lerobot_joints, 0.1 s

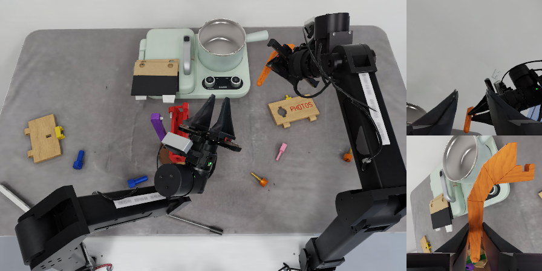R joints 5 101 110 -58 -25 39, 452 -191 276, 52 45 -73, -24 -74 -63, 15. L joints -62 100 52 81 -34 -10, 308 -50 343, 84 -32 43, -51 -71 48, 32. Camera -12 -12 873, 42 -1 -91, -1 -100 0
{"right_j1.pos": 4.9, "right_j2.pos": 101.0, "right_j3.pos": 110.4, "right_j4.pos": -58.1, "right_j5.pos": -25.5, "right_j6.pos": 39.5, "right_grip.pos": 17, "left_j1.pos": -62.2, "left_j2.pos": 100.5, "left_j3.pos": 52.3, "left_j4.pos": 81.3, "left_j5.pos": -34.3, "left_j6.pos": -10.2, "left_grip.pos": 35}

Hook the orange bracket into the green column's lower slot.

{"right_j1.pos": 9.1, "right_j2.pos": 94.0, "right_j3.pos": 106.5, "right_j4.pos": -52.7, "right_j5.pos": -29.4, "right_j6.pos": 56.3, "right_grip.pos": 0, "left_j1.pos": -62.3, "left_j2.pos": 100.8, "left_j3.pos": 52.4, "left_j4.pos": 81.6, "left_j5.pos": -33.1, "left_j6.pos": -9.8, "left_grip.pos": 35}
